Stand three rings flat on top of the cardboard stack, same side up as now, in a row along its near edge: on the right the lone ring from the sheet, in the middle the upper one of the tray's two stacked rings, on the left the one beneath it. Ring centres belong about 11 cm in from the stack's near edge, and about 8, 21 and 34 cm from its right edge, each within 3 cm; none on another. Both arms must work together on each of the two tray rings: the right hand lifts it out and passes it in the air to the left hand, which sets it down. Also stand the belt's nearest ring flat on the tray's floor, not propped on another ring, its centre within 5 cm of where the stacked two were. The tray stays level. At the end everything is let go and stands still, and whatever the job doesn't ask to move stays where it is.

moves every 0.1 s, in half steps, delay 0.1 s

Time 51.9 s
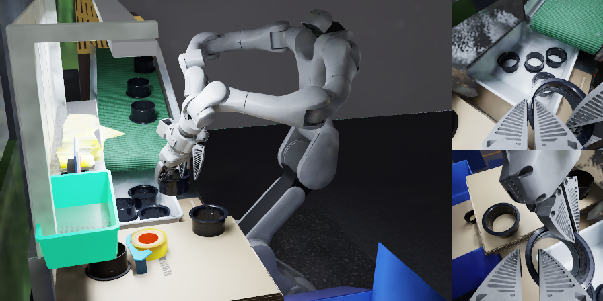C520 R465673658493587451402503518034e479593777 L442674654460582540571500570011e558590610

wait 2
R499470502
R499440502
R494442500
R481464523501510503500 L513500477500494500490
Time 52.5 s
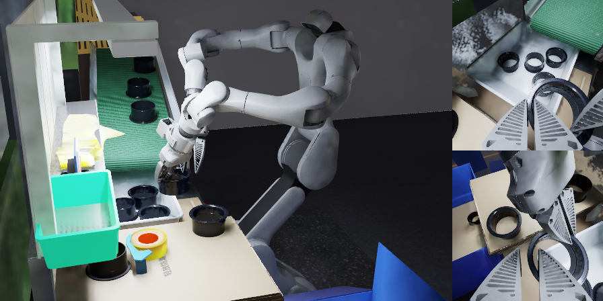C520 R466666658494587451402503518034e479590777 L442674654460582540571500570011e559590609

R469478544502518501500 L528500453500490500490
R459490555503520499500 L541508440501488498490
R455496558503522499500 L544510437501488498490
R458498551502522501500 L541510445501488498490
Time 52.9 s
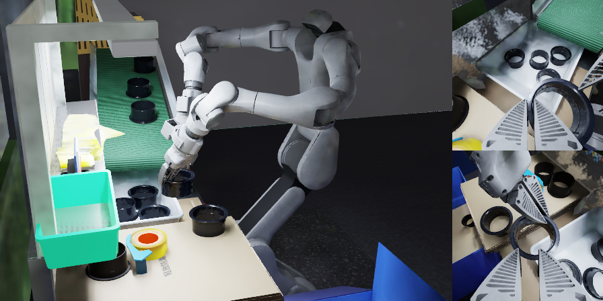C520 R461663667489588453404503529034e478588782 L446672644456582538567501575011e566590607

R456512546502522501500 L540510444501488498490
R456528546503522499500 L543510441501488498490
R458536544503524497500 L543508439501488498490
R459544543503524497500 L543508439499488497490
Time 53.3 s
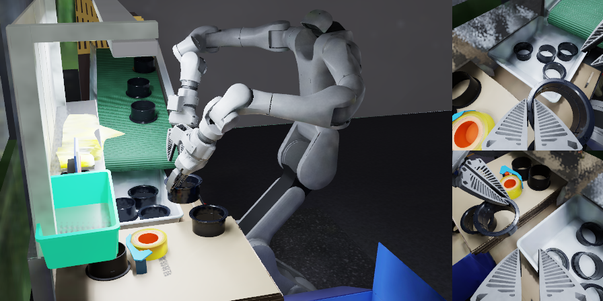C520 R452665676482588457410503544034e479589789 L454672632453582534560501580011e576588604

R458550540503522497500 L542508439498488499490e549500494
R458552538503522497500 L541508440500488500490e548500496
R458552538503524497500 L550522444501488496490
R460554539503524497500 L547514442501488496490
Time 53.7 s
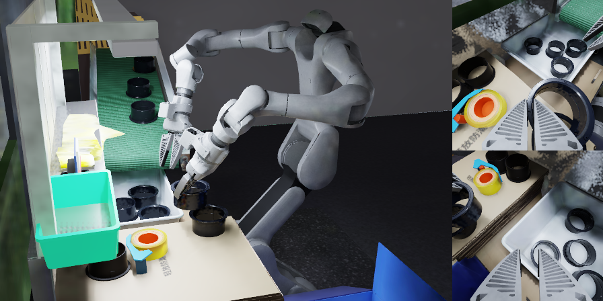C520 R443673683477589462418503557034e480593792 L461672619450582529553502585011e585586603

R462556539503522497500 L543510439501488498490
R464558536503522497500 L542508437501486498490
R464562536505524498500 L545510435501486498490e537494503
R467562533505524498500 L542508437501486498490e535498504
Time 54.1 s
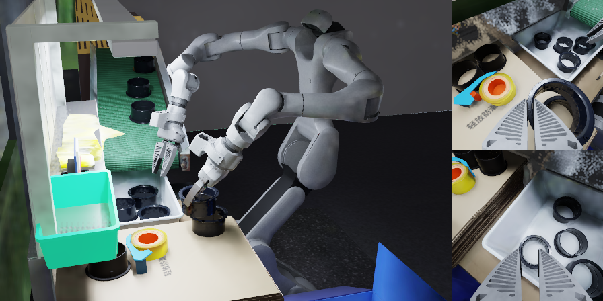C520 R435683690472591468428502569034e481598793 L468671607448581525545501589011e593582603

R473564528503522497500 L553528443500488494490
R473566526503522497500 L549520441501488496490
R473568528503522497500 L542508437501486498490
R478564524503520499500 L542510439499488497490e526496505
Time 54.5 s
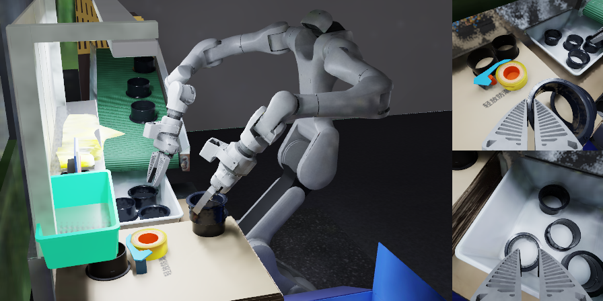C520 R429695695469592475440502580034e483603792 L476672595446582521537501593011e599580603

R484558522504518499500 L536510449501490498490e521506506
R488548517503514499500 L541532468504492495490
R490540511503512499500 L530522475501494496490
R494528511503508499500e499498491 L518508479
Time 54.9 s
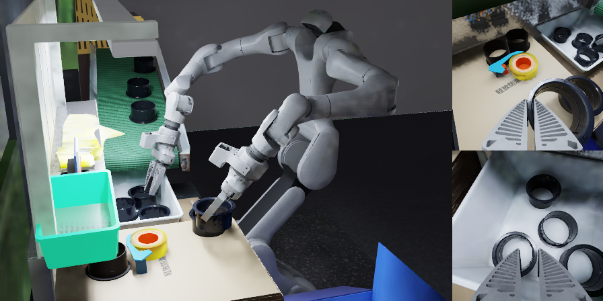C520 R425705699467592480449501586034e484607789 L482673585446582517531501595011e603579604

R497524509503506499500e498494495 L512510485500496500490e510524502
R485510501499506502500 L509514488e512536502
R489512502500506500500 L523542500504496495490
R494516504 L513526498503496497490
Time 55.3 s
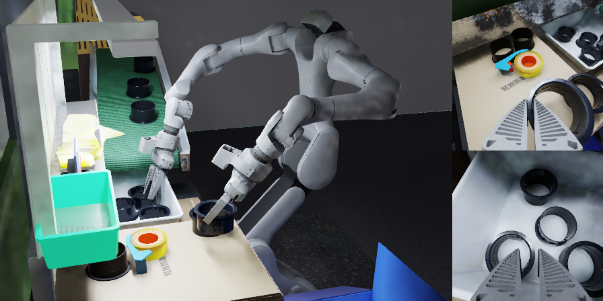C520 R424709700466592482453500588034e484608788 L484673581445582515529502596011e604581605

R498518506501504498500 L508516495
R500516506 L506514494e506536502
R500516506500504500500 L506512496e506544502
R500516506500506500500 L509520503
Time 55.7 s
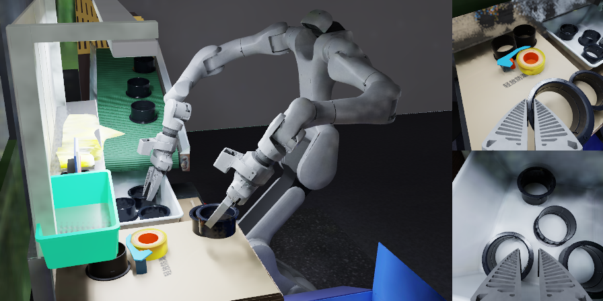C520 R423711700466593483455500589034e485608787 L485675579445582514528502596011e605585605

R500514506e495490496 L508518501503498499490
R501510504e495486496 L505510498
R487492495 L503506499e502516501
R492496497 L501504498e502516501
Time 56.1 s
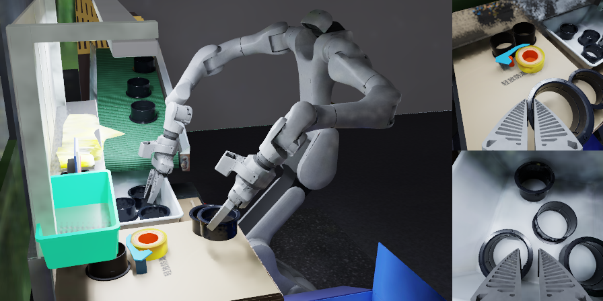C520 R424713701466593484456500590034e484608787 L486676579445582515527501596011e606588605

L502508507
L501506503
hold
hold
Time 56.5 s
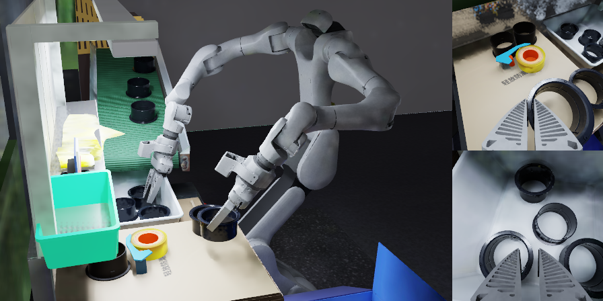C520 R423713701466593484457500590034e484607786 L486677579445582515527501596011e606589605

hold
hold
hold
hold
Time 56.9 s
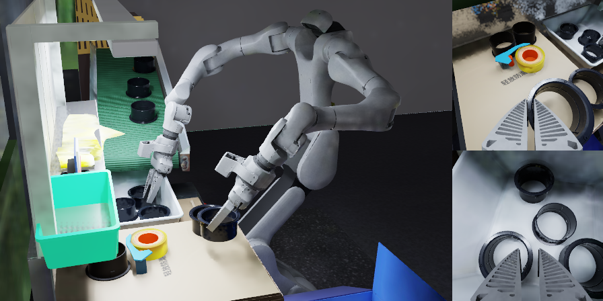C520 R423713701466593484457500590034e484607786 L486677580445582515527501596011e606590605

R499520502 L500528500501498498490
R499542502 L499558502503498497490
R502550505 L499562504
R505548504 L494550500
